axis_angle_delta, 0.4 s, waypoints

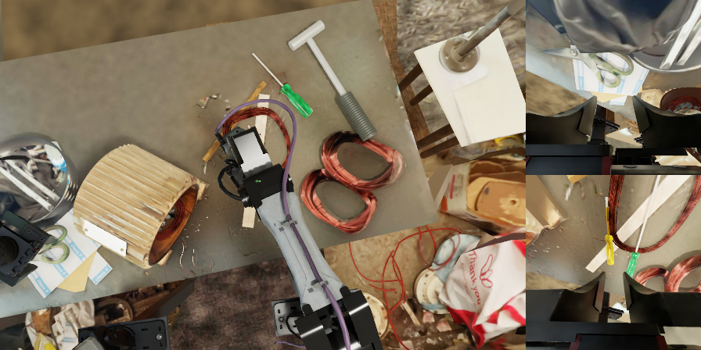R 307 -137 84, 23 12 -96, 46 -89 0, 36. L 230 370 87, 14 11 -98, 73 -68 3, 72. Camera 219 -134 923, 14 -1 -99, -14 -99 0

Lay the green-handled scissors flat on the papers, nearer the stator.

right position: -0.3 0.5 -1.0; rotation: -0.15 0.56 0.82 2.3; gripper: 3.5
left position: -0.8 0.2 -1.1; rotation: -0.15 0.69 0.71 3.4; gripper: 7.2
